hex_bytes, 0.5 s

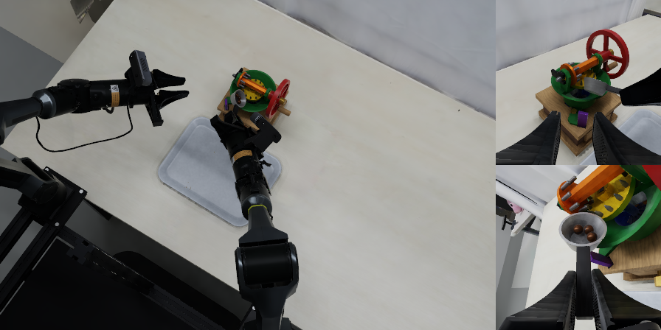R -34 1157 488, -21 44 87, 60 76 -24, 11. L -149 1098 537, 89 37 26, 28 0 -96, 25. Camera 1307, 0 95 31, 100 0 0

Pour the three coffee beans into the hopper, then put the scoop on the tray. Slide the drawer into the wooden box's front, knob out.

83A81C7ED98077FA77FF5800800800800800800BD2
